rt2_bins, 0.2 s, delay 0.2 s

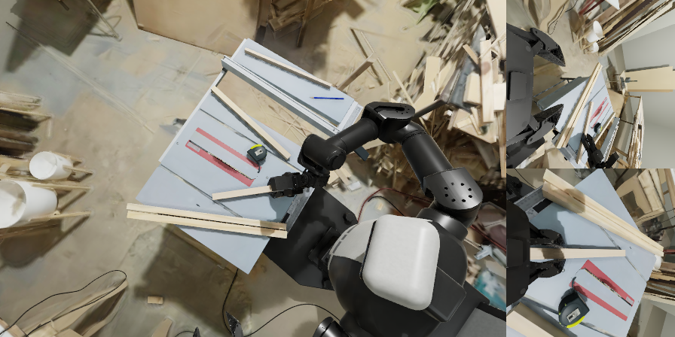R 381 2 21, 36 39 -85, 74 -67 1, 26. L 269 439 221, 75 -31 -58, -40 -92 -2, 92. Camera 389 102 1023, 10 -12 -99, -76 -65 0

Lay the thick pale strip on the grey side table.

0 127 129 129 129 129 129 255 128 128 128 128 128 128 0
